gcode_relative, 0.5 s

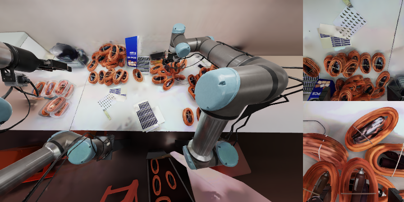R 674 -150 120, 0 0 -100, -23 97 0, 88. L 373 444 424, 48 0 -88, 1 100 0, 88. Camera 74 5 758, 38 1 -93, 1 -100 -1

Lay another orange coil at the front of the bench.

T1 G91 G1 X0.1 Y0.5 Z-14.2 A0.0 B0.0 C0.0 S87.5
